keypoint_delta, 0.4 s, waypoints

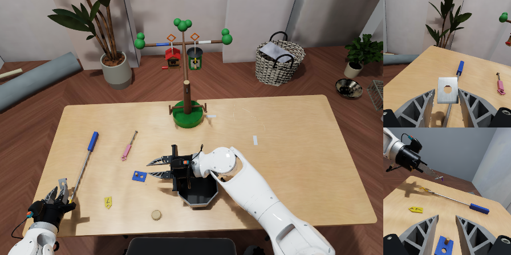R -146 840 419, -97 26 3, -4 -29 96, 21. L -445 898 380, -4 27 96, 96 -26 11, 27. Camera 974, -1 82 57, 100 1 0

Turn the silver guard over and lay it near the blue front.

R522485492495469494493462482 L562479501535485491592480506
